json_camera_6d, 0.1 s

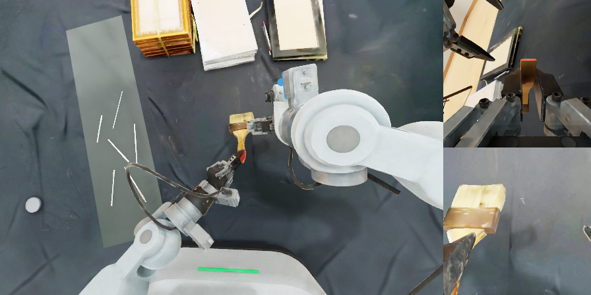R 137 -74 495, 2 -18 98, 98 -17 -5, 101. L 56 18 494, 66 -65 38, 24 66 71, 11. Camera 701, -4 -11 -99
{"right": {"position": [0.137, -0.074, 0.495], "rotation": [-0.179, -0.968, -0.175, 0.984, -0.173, -0.050], "gripper": 0.101}, "left": {"position": [0.056, 0.018, 0.494], "rotation": [0.713, 0.377, -0.591, 0.244, 0.656, 0.714], "gripper": 0.011}}

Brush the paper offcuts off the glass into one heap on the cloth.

{"right": {"position": [0.152, -0.067, 0.490], "rotation": [-0.204, -0.958, -0.200, 0.979, -0.205, -0.018], "gripper": 0.101}, "left": {"position": [0.029, 0.027, 0.491], "rotation": [0.712, 0.337, -0.616, 0.279, 0.670, 0.689], "gripper": 0.000}}
